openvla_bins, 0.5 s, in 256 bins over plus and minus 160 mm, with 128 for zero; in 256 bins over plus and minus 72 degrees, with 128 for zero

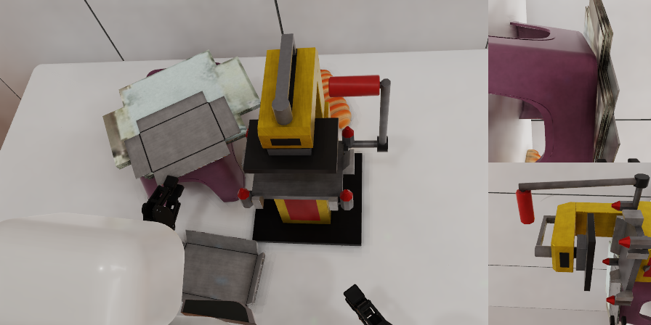R 141 173 642, -55 -70 47, 23 41 88, 34. L -117 41 846, 34 -85 39, -21 -48 -85, 22. Camera 859, -21 -48 -85

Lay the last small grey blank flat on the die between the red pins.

128 128 128 128 128 128 141 133 114 135 128 128 128 0
